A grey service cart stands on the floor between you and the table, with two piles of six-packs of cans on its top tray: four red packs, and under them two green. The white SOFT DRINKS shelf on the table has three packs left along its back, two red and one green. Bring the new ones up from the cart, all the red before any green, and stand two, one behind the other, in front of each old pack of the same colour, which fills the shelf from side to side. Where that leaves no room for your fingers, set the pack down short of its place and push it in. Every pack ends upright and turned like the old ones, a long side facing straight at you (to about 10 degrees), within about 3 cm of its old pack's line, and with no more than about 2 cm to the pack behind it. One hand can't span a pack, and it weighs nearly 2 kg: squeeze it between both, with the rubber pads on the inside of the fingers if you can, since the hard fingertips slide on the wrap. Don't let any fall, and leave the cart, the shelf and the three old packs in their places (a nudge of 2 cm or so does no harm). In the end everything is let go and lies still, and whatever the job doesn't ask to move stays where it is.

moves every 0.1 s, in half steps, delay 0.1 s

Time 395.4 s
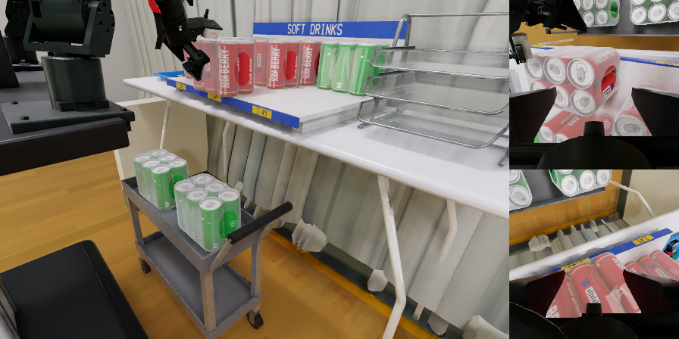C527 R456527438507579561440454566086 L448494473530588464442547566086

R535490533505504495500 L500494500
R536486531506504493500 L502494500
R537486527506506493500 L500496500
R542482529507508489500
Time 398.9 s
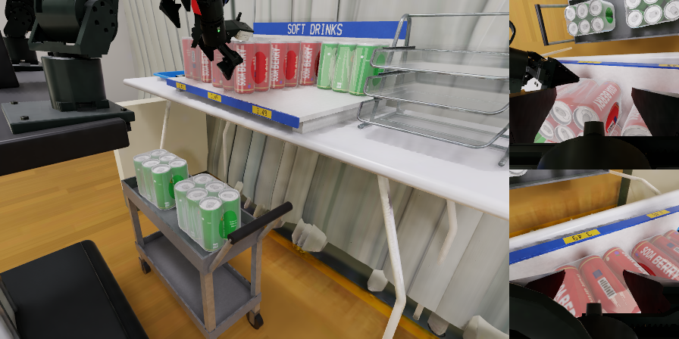C527 R475527445504579561441453565086 L447499468525590463450544575086

R511502447501492496500 L489560460516540500500
R505508444499492496500 L488560458517538498500
R505504464501496496500 L492540473514528495500
R507512471503496495500 L494542476514528495500
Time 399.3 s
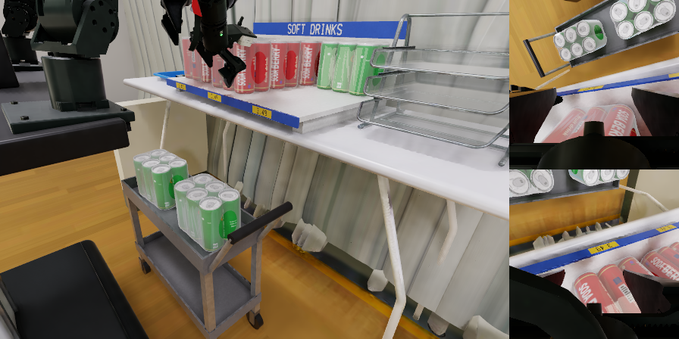C527 R476530433499581558438454563086 L445510459515592465469538587086

R508526467506494493500 L491552471514530495500
R511524474506496493500 L490546473513526499500
R513528481508496492500 L494544474511528498500
R513540481511494490500 L494552476513530497500
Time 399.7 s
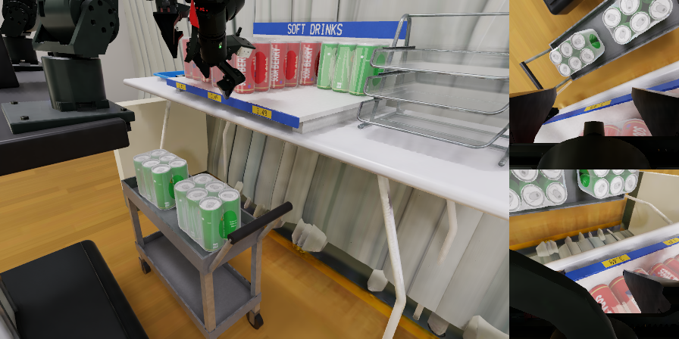C527 R475536425497581558436453561086 L443519453511594469485533593086

R513540481509496490500 L493552478511526498500
R514538483513496489500 L495554478510528500500
R517544481515494487500 L495560478510530500500
R515542481513494487500 L493558478510528500500
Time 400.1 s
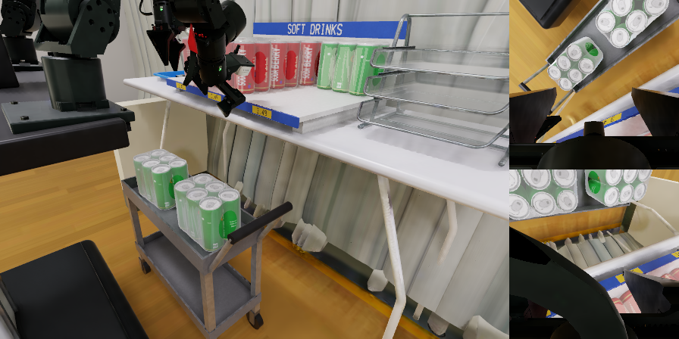C527 R475545419496579561434452558086 L442527449507596472499528596086

R515536481513494487500 L495562480510528500500
R514536477513494487500 L496568481511530498500
R514534477512496486500 L496564483509528498500
R513530479510494486500 L497566485509528498500
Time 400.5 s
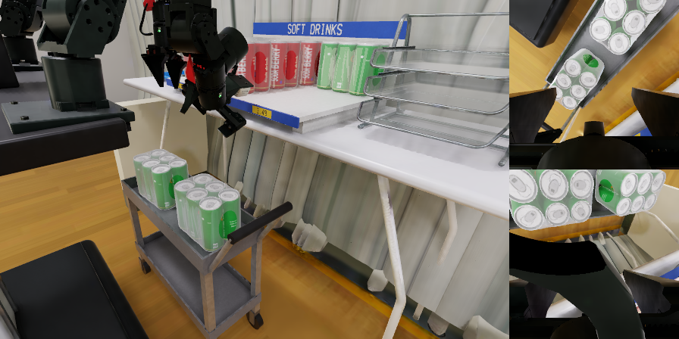C527 R475556410495577564430452553086 L440541444502597477518522596086

R516532477508494485500 L497570485509530496500
R513536472505494487500 L496574483509530496500
R513536472505494487500 L497574485507528496500
R512536474505494487500 L501576488507528496500
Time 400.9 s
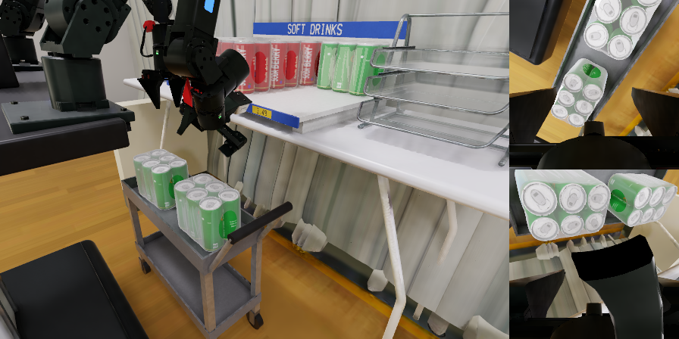C527 R475565404495576565426453549086 L439554441500598481535517592086

R512538474505494487500 L501578488507528496500
R512522486505496489500 L500550490505520497500
R513522487507496489500 L502550490507520498500
R514532483507496487500 L505564489507522496500
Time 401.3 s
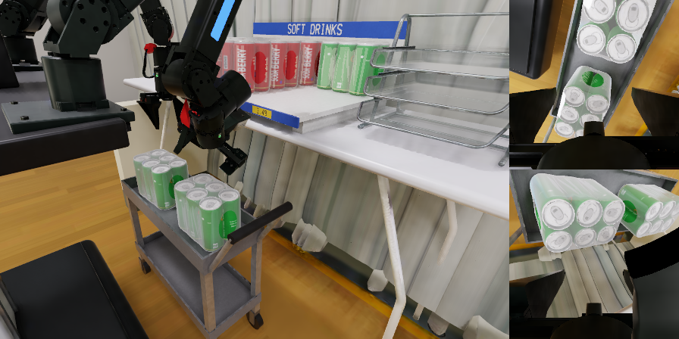C527 R476572398496575566423455546086 L440566439500599485548514587086

R512538476507498489500 L503574486507526498500
R512524486507498489500 L504550491507520498500
R511518490507498489500 L506540493507516498500
R508518492507498489500 L506540493505514497500
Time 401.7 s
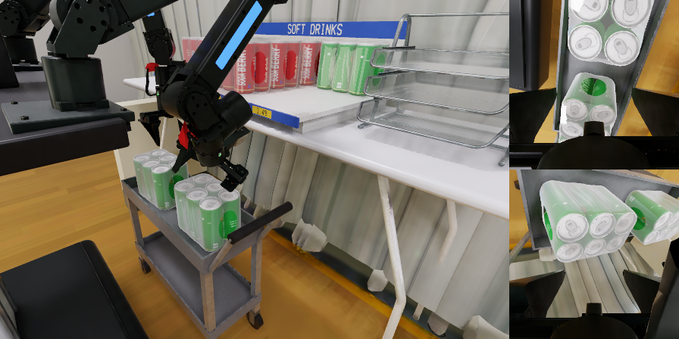C527 R476579394497573568421456544086 L441577437500599489559509580086

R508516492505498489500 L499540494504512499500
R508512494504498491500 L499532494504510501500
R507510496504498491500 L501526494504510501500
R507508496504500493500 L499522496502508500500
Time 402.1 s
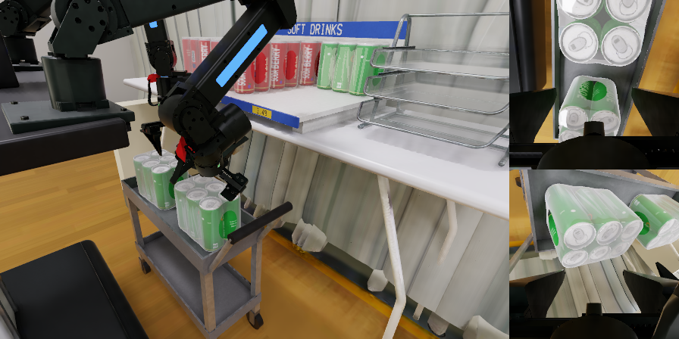C527 R476583391498572569420458542086 L442583436501600491564507577086

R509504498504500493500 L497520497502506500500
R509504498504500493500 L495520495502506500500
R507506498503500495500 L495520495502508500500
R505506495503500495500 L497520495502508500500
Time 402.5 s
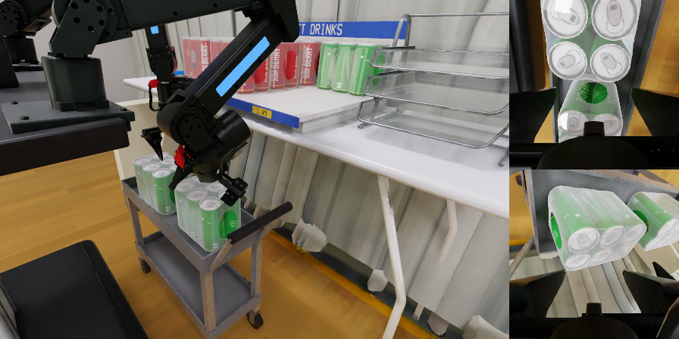C527 R476585390498571570419458541086 L442586435501600492566506575086

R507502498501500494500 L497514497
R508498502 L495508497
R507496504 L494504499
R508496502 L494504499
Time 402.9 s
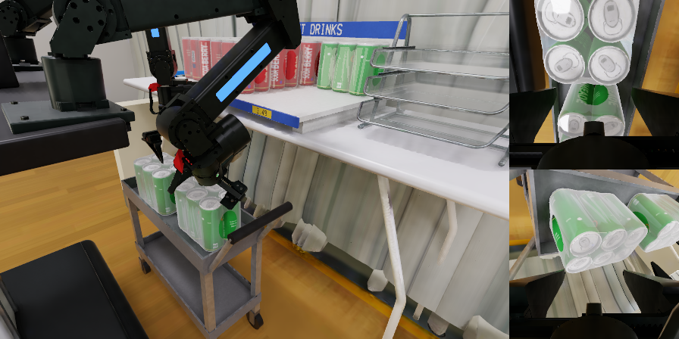C527 R476586389498571571419458540086 L443588435502600492568505573086

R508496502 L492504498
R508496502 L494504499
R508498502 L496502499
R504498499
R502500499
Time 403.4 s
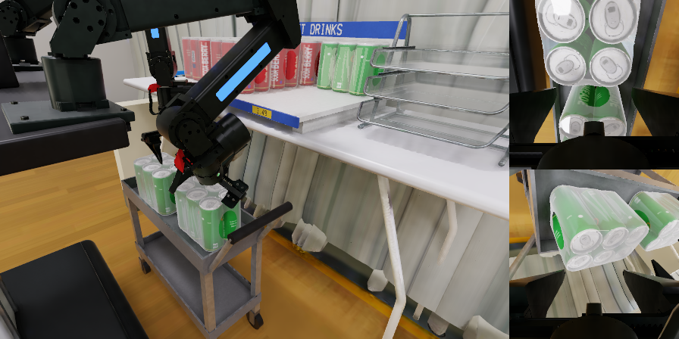C527 R477586390500570571418459540086 L442589435501600492568505573086

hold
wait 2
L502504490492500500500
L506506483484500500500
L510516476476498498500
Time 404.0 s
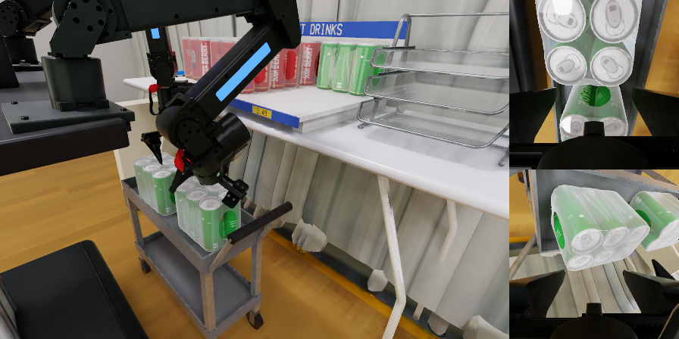C527 R477586390500570571418460540086 L442589434501600490569507572086

L513526472474498498500
L509542482482498498500
L509550490492500498500
L505542495
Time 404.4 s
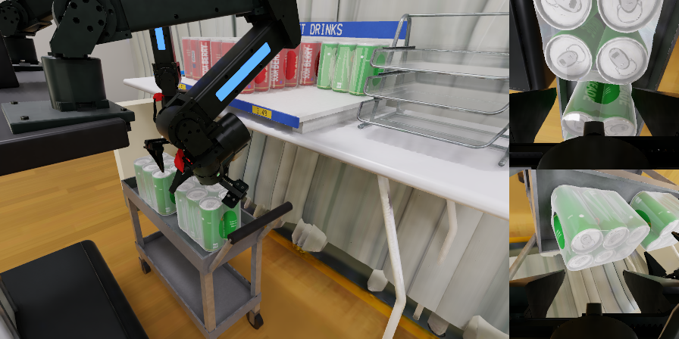C527 R477586390500570571418460540086 L444596430501598478568515572086

L501532496
L494526501
L488524505
L478518515505500505500
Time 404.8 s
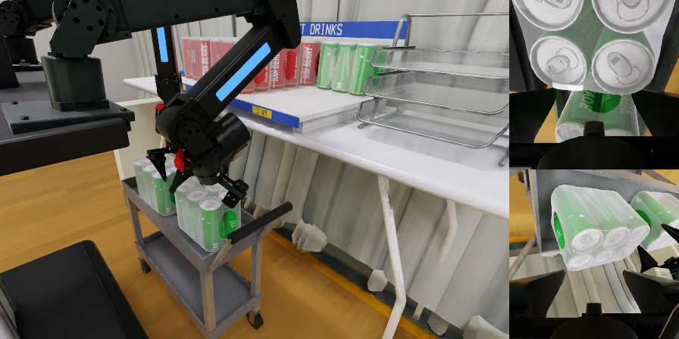C527 R477586390500570571418460540086 L445602429503597476568515571086

L468516523508500510500
L455516532511498515500
L443518540516498518500
L430520549520498521500
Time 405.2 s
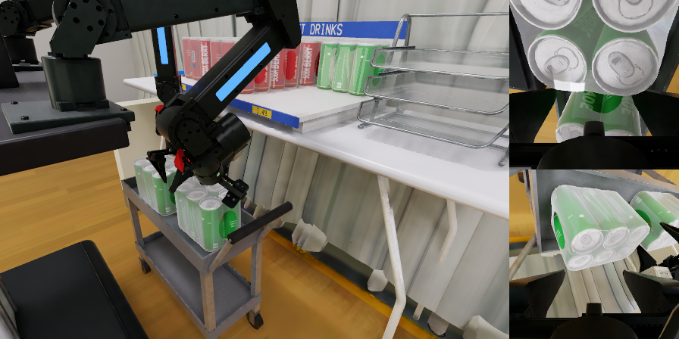C527 R477586390500570571418460540086 L445602429504597474569516571086

L422522557523498524500
L411520569523498522500
L405518576521500522500
L410518573521500522500
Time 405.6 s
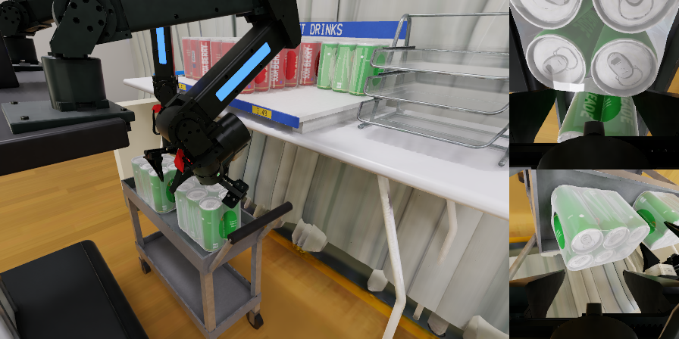C527 R477586390500570571418460540086 L441603432503597475569516571086

L421516563520500519500
L461508534512502509500
L496500509504502501500
L510484494502502500500
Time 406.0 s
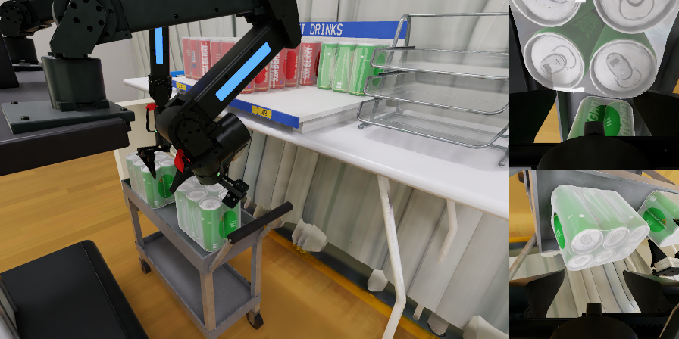C527 R477586390500570571418460540086 L435603437501597477568516571086

L520468486499502498500
L520448486
L515436487
L509446490497504495500
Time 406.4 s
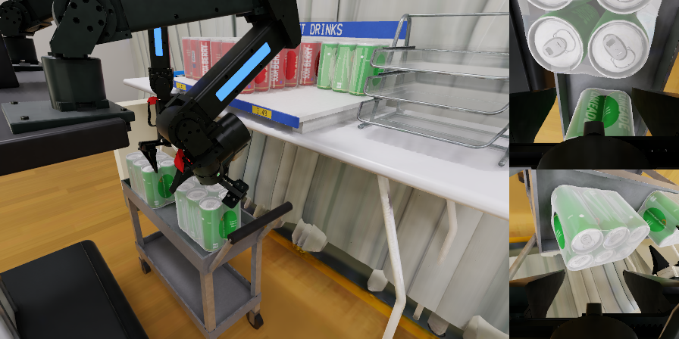C527 R477586390500570571418460540086 L437597436501598478570515570086

L509458488498512491500
L512476486497524485500
L520486484499534479500
L522490485499538477500
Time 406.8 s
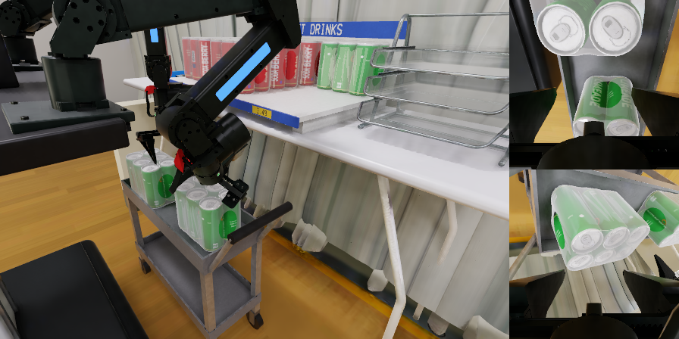C527 R477586390500570571418460540086 L439590434505597478577511563086

L525488483498538475500
L525488483498538475500
L525490483498538475500
L525490483498538475500
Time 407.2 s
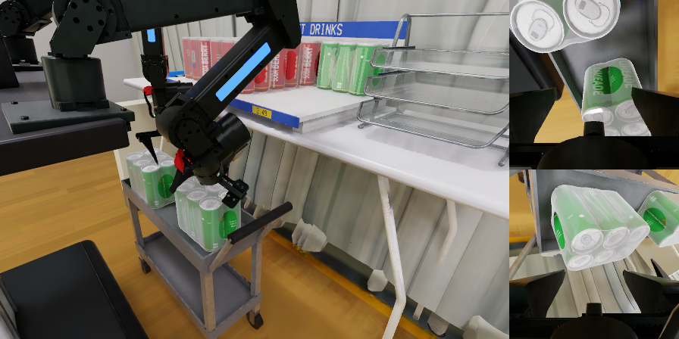C527 R477586390500570571418460540086 L442589432512596476590499543086

L523488483498538475500
L523488483498540475500
L523488481498540475500
L523488483498538475500
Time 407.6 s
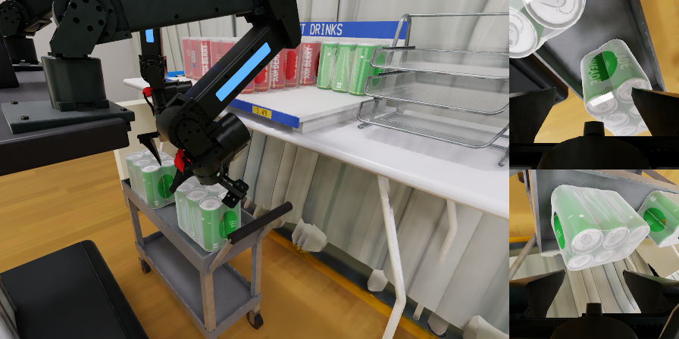C527 R477586390500570571418460540086 L446588429520594472597486520086

L519490482497538477500
L517490480499538477500
L517492480499538477500
L517492480497540477500
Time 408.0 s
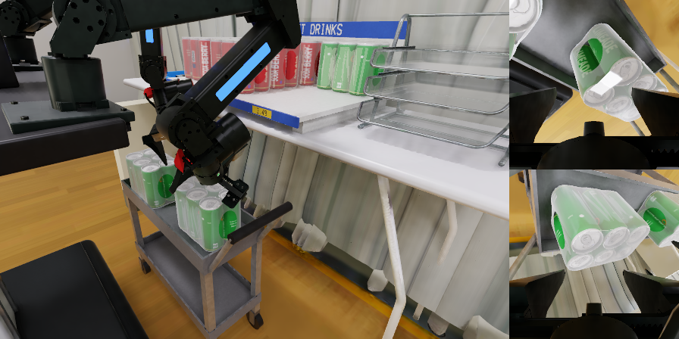C527 R477586390500570571418460540086 L450586426526591467596472496086

L517492481497540477500
L515490481497538477500
L514492483497538477500
L509494488497524485500
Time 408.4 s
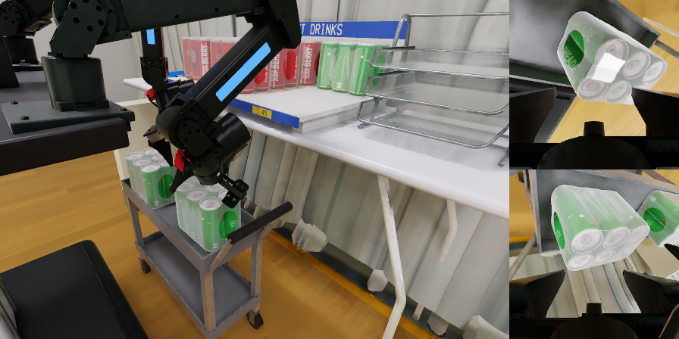C527 R477586390500570571418460540086 L453585423529587461588460476086

L507494489499520485500
L509494490497524485500
L509494490497524485500
L505494487497524487500
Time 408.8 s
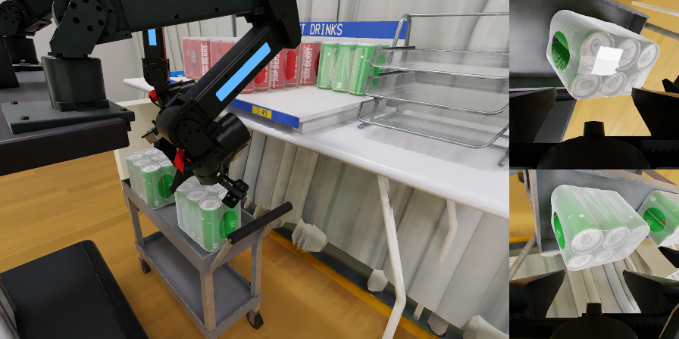C527 R477586390500570571418460540086 L455584420531584455577450460086

L505496487497526485500
L505496489497524487500
L502496492498514493500
L497498495
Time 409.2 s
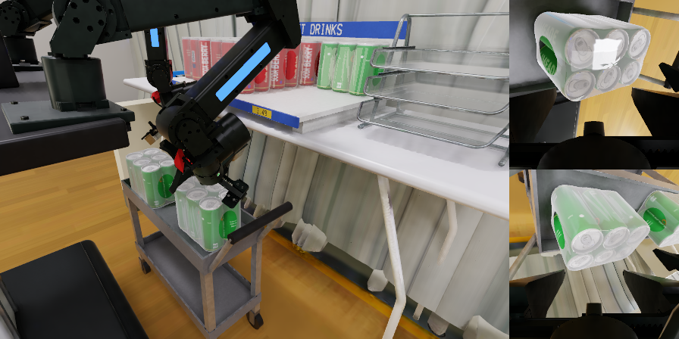C527 R477586390500570571418460540086 L457583418532581451565444449086

L497500497
hold
L496498499
L496498499
